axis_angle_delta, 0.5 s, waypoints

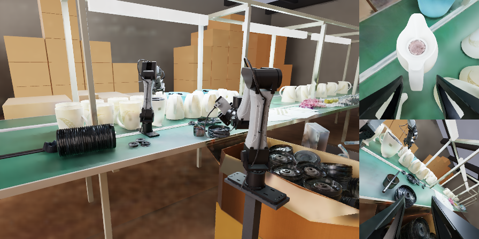R 220 -42 191, 43 90 -1, 65 -30 70, 52. L 329 796 197, 39 48 -79, 77 -64 0, 65. Camera -612 -791 418, 57 78 -24, 81 -59 0

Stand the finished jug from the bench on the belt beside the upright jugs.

right position: 0.0 0.0 0.0; gripper: 5.3
left position: -0.6 -0.8 3.9; rotation: 0.79 -0.62 0.01 4.1; gripper: 6.6
